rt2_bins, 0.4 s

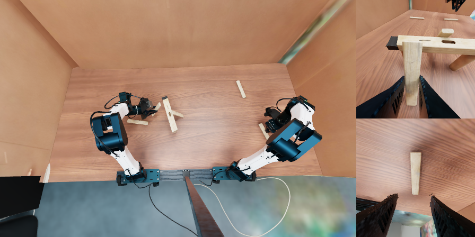R 227 -508 85, -20 -6 -98, 29 -96 0, 57. L 385 174 82, 24 -84 -49, -96 -28 -1, 23. Camera 28 25 917, 33 1 -94, -3 -100 -2

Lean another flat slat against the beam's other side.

0 128 128 127 128 128 128 87 127 128 128 127 127 128 255
